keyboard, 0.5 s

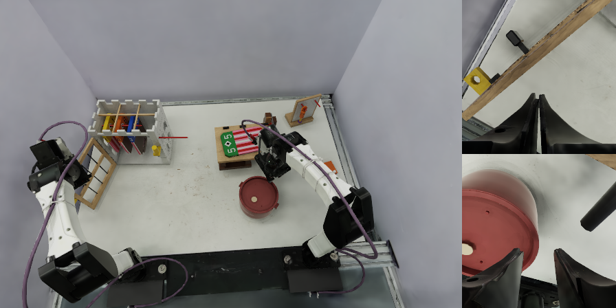R 150 851 384, -8 98 19, 87 -2 49, 32. L -505 783 341, -35 82 45, 78 0 62, 0. Camera 995, -1 87 49, 100 1 0

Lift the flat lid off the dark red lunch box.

R> d2 f4 s4 k1
